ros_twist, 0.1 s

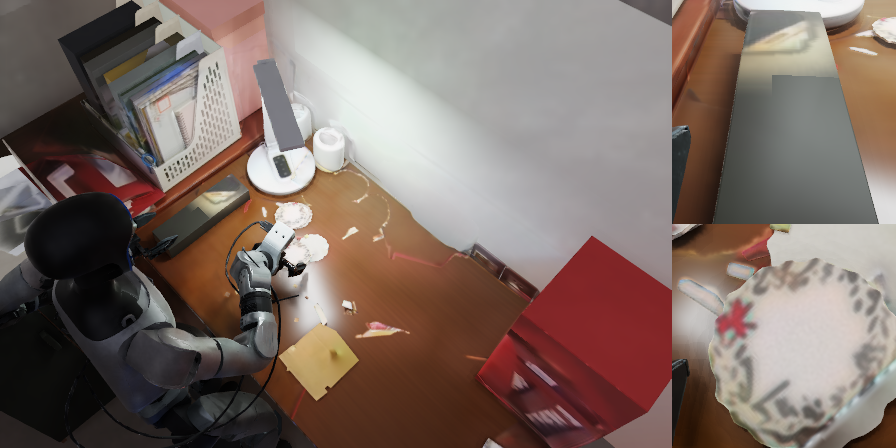R 355 -2 24, 69 11 -71, 14 -99 -1, 82. L 183 228 82, 99 -3 -14, -2 -100 1, 81. Camera -19 -541 1154, 38 39 -84, 71 -70 0

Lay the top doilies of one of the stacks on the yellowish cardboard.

right_twist: {linear: {x: 0.002, y: 0.001, z: -0.020}, angular: {x: 0.00, y: 0.00, z: 0.00}}
right_gripper: {position: 0.082}
left_twist: {linear: {x: 0.000, y: 0.000, z: 0.000}, angular: {x: 0.00, y: 0.00, z: 0.00}}
left_gripper: {position: 0.082}
